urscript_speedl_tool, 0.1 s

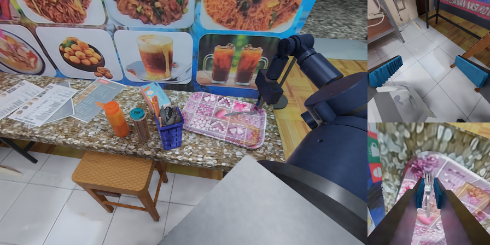R 375 621 634, 0 100 1, 9 1 -100, 16. L -652 840 10, -51 66 55, 75 3 66, 91. Base. Head -42 50. Camera 682, 0 76 64, 100 1 0

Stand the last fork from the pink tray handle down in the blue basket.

speedl(in_tool([0.000, 0.000, 0.000, 0.00, 0.00, 0.00]), a=5) # right
rq_move(161) # right
speedl(in_tool([0.000, 0.000, 0.000, 0.00, 0.00, 0.00]), a=5) # left
rq_move(1) # left
set_base([0.000, 0.000, 0.00])
set_head([0.00, 0.00])
